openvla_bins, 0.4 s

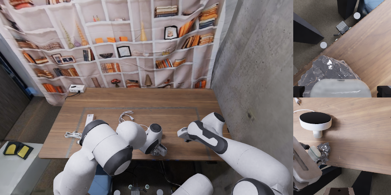R 256 274 995, -43 61 67, 90 28 32, 0. L 51 368 1126, -1 67 74, -76 -48 43, 78. Camera 1141, 0 -67 -74

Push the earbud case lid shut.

128 128 128 128 128 128 0 136 91 102 128 128 128 254
